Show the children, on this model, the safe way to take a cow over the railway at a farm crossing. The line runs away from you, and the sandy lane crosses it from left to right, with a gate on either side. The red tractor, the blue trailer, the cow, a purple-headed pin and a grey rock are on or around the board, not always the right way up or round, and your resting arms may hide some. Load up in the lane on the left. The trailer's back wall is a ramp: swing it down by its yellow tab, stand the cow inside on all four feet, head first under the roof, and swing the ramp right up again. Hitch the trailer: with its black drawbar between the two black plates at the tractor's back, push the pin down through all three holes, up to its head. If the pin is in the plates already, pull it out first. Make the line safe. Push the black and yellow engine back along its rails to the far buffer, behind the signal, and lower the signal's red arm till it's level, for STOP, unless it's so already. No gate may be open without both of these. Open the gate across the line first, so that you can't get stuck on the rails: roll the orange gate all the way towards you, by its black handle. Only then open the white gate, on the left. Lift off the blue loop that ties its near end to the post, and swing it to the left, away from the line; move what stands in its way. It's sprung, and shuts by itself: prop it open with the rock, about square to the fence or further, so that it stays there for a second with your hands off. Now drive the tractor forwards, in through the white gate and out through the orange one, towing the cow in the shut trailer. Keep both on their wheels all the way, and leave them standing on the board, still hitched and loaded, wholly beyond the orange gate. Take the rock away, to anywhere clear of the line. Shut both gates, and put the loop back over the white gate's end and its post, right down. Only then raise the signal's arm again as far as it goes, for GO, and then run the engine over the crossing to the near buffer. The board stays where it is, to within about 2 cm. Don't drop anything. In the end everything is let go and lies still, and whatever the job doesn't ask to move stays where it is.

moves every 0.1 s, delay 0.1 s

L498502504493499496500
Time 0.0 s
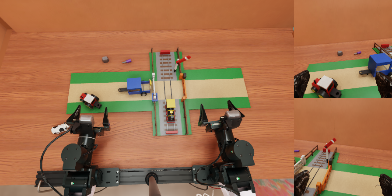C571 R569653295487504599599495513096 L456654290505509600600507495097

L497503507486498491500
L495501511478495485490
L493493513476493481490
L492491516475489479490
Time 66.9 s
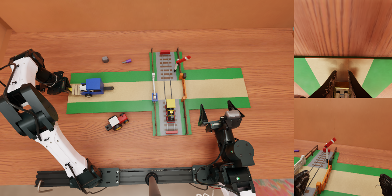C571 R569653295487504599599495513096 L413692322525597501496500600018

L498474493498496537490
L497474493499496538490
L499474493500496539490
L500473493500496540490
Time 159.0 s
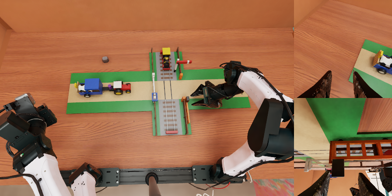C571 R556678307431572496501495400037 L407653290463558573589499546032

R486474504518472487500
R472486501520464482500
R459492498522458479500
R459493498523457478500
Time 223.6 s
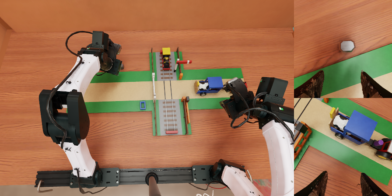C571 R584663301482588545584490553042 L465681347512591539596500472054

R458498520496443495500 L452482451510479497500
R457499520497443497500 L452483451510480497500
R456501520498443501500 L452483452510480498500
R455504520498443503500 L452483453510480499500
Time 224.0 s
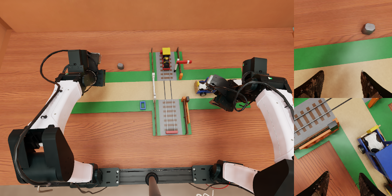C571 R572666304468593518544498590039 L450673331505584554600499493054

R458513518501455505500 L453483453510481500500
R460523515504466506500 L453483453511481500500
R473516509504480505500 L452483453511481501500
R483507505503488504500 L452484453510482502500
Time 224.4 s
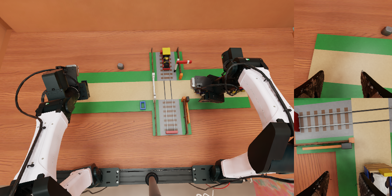C571 R561671308462593499504502600039 L434664315491574566599499514054

R489502502501493504500 L453485453510482502500
R490502502501495503500 L454485453510483502500
R490502502501496503500 L456485453509485503500
R491502502500496503500 L458486454509487503500
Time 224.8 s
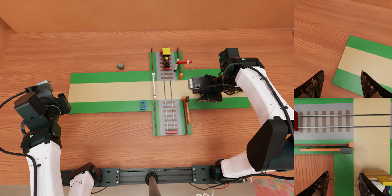C571 R560672308462592499499501600039 L416655299470563572592500539054

R491502502500496503500 L476495471504494501500
R491502502500496503500 L494505488
R491502502500496503500 L504510499498504498500
R491502502500497503500 L503512499497503497500
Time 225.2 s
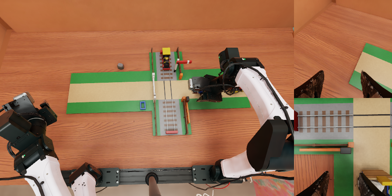C571 R560672308461592499498501600039 L407650290460555573587500548054

R492501502500497503500 L502511499497502498500
R493501502501497502500 L501510499497502498500
R493501502501497502500 L501510499497502498500
R493501502 L501510499497502498500
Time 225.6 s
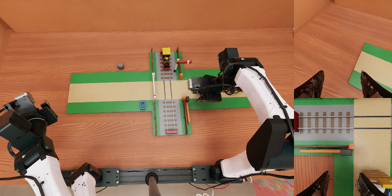C571 R559672308461592498498501600039 L408650290460555573588500548054

R493501502 L501510499498502498500
R494501502 L501510499498502498500
R494501502 L501510499498501498500
R494501502 L501508499498501498500
R494501502 L500508499498501498500
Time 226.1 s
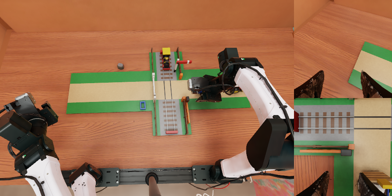C571 R559672308461592498497501600039 L408651290461556573588500547054

R494501502 L500507499
R495501502 L500507499
R496501502 L500507499
R498500502 L500507499
R499499502 L500507499
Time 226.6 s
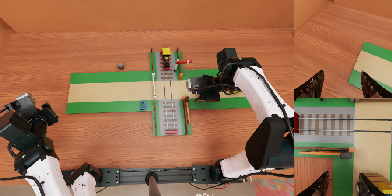C571 R558673308459591497496501600039 L408651290461556573588500547054

L500507499
L501506499
L501504500
L501503500
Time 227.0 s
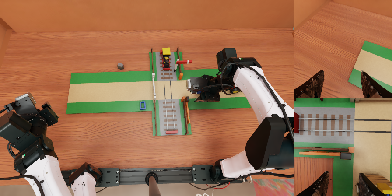C571 R558673308459591497495501600039 L408652290462557573589500546054

L501503500
L501503500
R500499502 L501503500
R495504502500501501500 L501502500
R491509502499502501500 L501502500
R488515500498502502500 L501502500
R488520496497503502500 L500502500
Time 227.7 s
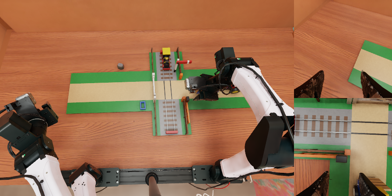C571 R556673310459591499494498600039 L408652290462557573589499546054

R491521492495504501500 L500502500
R493519490495504500500
R496516491495503500500
R497514492495503500500
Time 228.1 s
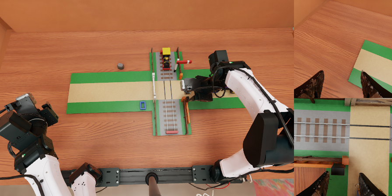C571 R553678311457590500495497600039 L408653290462557573589499546054

R499511492496503500500
R499508492496503500500
R500506492496503500500
R501505493496502500500
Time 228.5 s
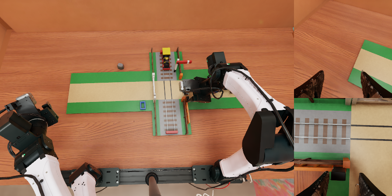C571 R552680311457590500495498600039 L408653290463557573589499546054

R501505493497502500500
R501505493497502500500
R501505493497502500475
R501505493497502500475
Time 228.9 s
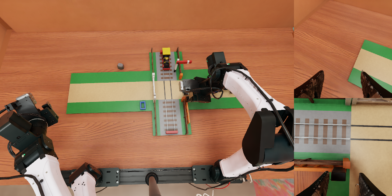C571 R552680311457590500495498600033 L408653290463557573589499546054

R501505493497502499488
R501505493497502499494
R501505494497502499494
R501505494497502499494
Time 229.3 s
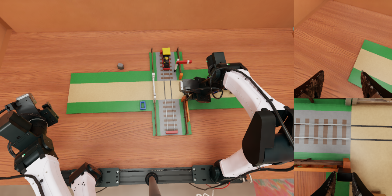C571 R552681311457590499495498600020 L408653290463557573589499546054

R504500508499502500504
R507496522501503500500
R507495524
R506495530
R506495537
R506494546
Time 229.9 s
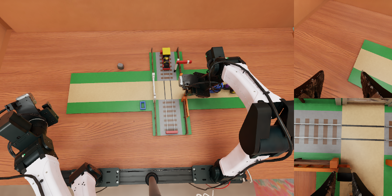C571 R551681318457590500495498600020 L408653290463557573589499546054

R506494547
R506494534
R507494530
R507494529
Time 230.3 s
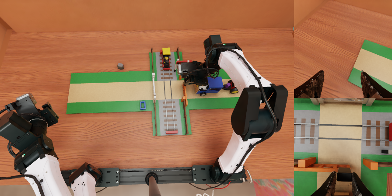C571 R551681329457590500495498600020 L408653290463557573589499546054

R507494531
R507494521
R507494518
R507494518
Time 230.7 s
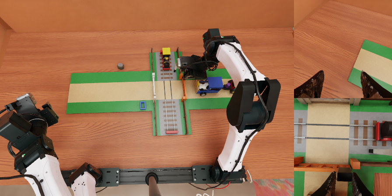C571 R550681337457590499495498600020 L408653290463557573589499546054

R507494518
R507494513
R507494512503503500500
R506496510503502500500
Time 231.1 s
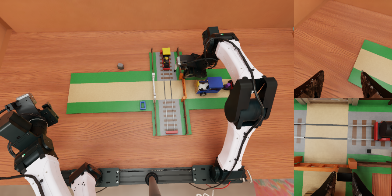C571 R550681338457590497495501600020 L408653290463557573589499546054

R504498508
R503500507502501500500
R502502505501501499500
R501504503500500499500
R502504503
R502504503
R502504503
R502504503
R502504503
R502504503
R502504503
R502504503
R502504503
R502505503500501499518 L515504501498502496500
R502505503501501499518 L529507502497505492500
R513498503501501497510 L545508505496508490500
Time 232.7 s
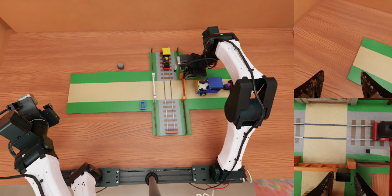C571 R550681339457590498495499600032 L410655289466561572589497545054

R525490502500502495500 L554506507495508489500
R532479495499506495500 L559507507493508488500
R536469492500510495500 L557507507492506489500
R540467483505523496500 L555503508492504491500
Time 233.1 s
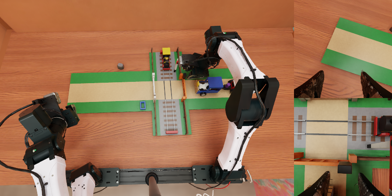C571 R554680338459591496497502600037 L432662290488573568594488531054

R541463476512535496500 L555502510492503493500
R543463468513545498500 L554499512492502495500
R544468464509550500500 L553499512492501496500
R544477462507552503500 L554499513492500498496
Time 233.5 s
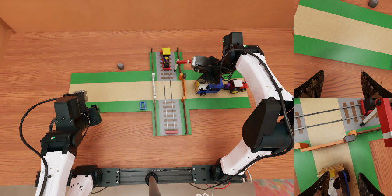C571 R565671331463590521527489596037 L454668291504583556597483519054

R543482462506552506500 L555500513492500499500
R543482462508552508500 L556499514494500501500
R544480464510552510500 L557500515494500503500
R544480464512551512500 L559501515495501504500
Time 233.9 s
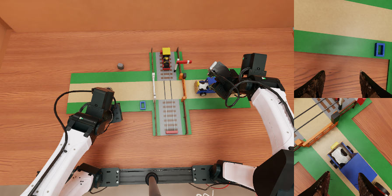C571 R577665319474584548569482570037 L475673292509591541598485512051

R544482465513550513500 L560501516496502505500
R545484464514549515500 L559503517498502506500
R546485463515549516500 L558505518500503507500
R547486462518547517500 L538512522503500506500
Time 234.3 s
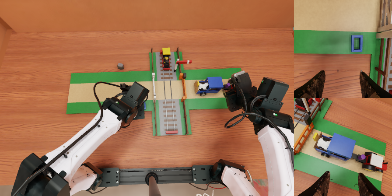C571 R589658309492572569595484527037 L495678294506595530600492505051

R547486462520546517500 L519518525505498505500
R533492474513533513500 L506510521506497503500
R518497486506520509500 L504500516506498502500
R510501494502511505500 L503492513506498501500
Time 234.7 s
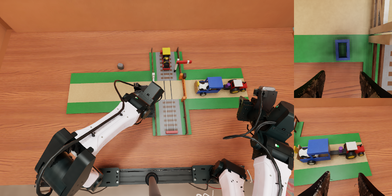C571 R600653300512558581599497487037 L502686298502596528600497503051

R509503495500508502500 L503492512506498500500
R509503495500507501500 L503492512505498500500
R509503495500506500500 L503492511505498500500
R509503495500506500500 L503492511505498500500
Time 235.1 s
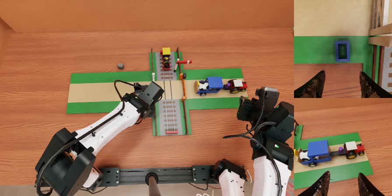C571 R600653300513558581599500484037 L502686298502596528600497503051

R509503495500505500500 L503492511505498500500
R508502495500505500500 L503492511505498500500
R508502495500505499500 L503492511505498500500
R507502496500505499500 L503492511505498500500
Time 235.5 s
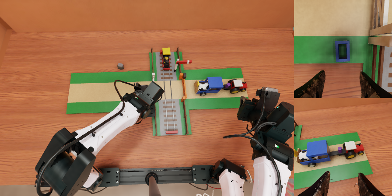C571 R601654300513558581599501483037 L502686298502596528600497503051

R507502496500505500500 L503493510505498500500
R507502496500505500500 L503494508504499500500
R507502496500505499500 L502497504
R507502496500504499500 L502498502
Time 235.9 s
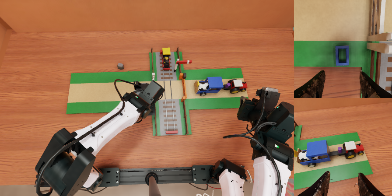C571 R601654300513558581599501483037 L502685300501595532600498504051

R507503495500504499500 L503498502
R506503495500504500500 L503498502
R506502496500504500500 L503498502
R507501496500504499500 L503498502
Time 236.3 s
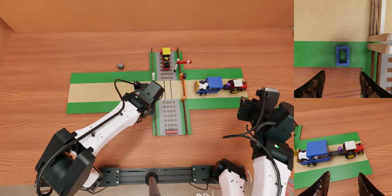C571 R601654300513558580599501483037 L502685300501595532600498504051

R507501496500504499500 L503498502
R506501496500504499500 L502499502
R506501496500504499500
R507501496500504499500
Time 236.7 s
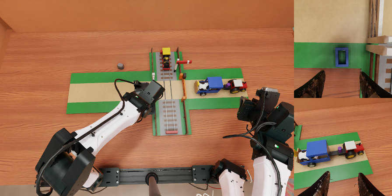C571 R601654300513558580599501483037 L502684301501594533600497505051

R507501496500504499500
R507501496500504499500
R507501496500504499500 L493510500498497501500
R506501496500504499500 L485521499497493503500
R506501496500504499500 L485526500497493503500
R505500497500503499500 L485528500497493504500
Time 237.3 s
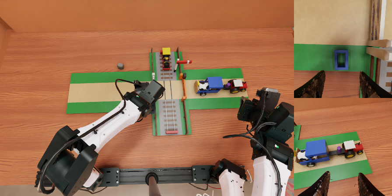C571 R601654299514558580598501482037 L502686303500594533600497507051

R504500497500503500500 L486528498496497505500
R504500497 L487528497496499505500
R503500498 L490527495496501502500
R503500498 L492525492495501501500
